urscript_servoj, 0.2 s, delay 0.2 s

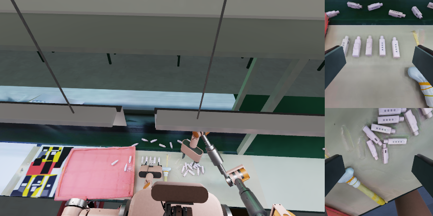R joints 150 -93 -122 -71 38 125 81, 449 -117 131, -8 5 -100, -64 -77 1, 78. L joints -83 -95 156 -115 52 88 -52, 432 132 92, 77 0 -64, 1 -100 1, 78. Camera -122 42 1242, 69 3 -72, 5 -100 1
servoj([2.6257, -1.6267, -2.1233, -1.2305, 0.6567, 2.1765, 1.4144]) # right
rq_move(1) # right
servoj([-1.4527, -1.6646, 2.7255, -2.0074, 0.9049, 1.5386, -0.9120]) # left
rq_move(0) # left

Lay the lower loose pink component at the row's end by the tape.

rq_move(0) # right
servoj([-1.4428, -1.6741, 2.7174, -2.0102, 0.9108, 1.5318, -0.9009]) # left
